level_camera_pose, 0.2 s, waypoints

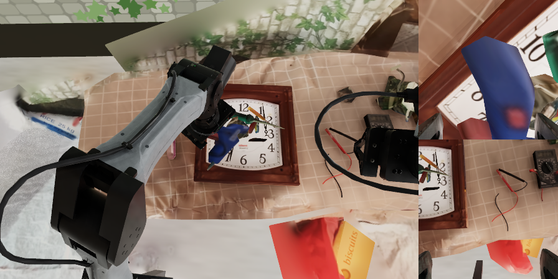R 281 395 150, 5 88 48, 100 -1 -9, 85. L 5 607 283, 12 99 9, 68 -15 72, 73. Camera 702, 0 92 39, 100 0 0
R570599287505588548600499491085 L501652321512599509568485572073

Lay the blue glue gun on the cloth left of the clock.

R570599287505588548600499491084 L489647321511599510590486541033
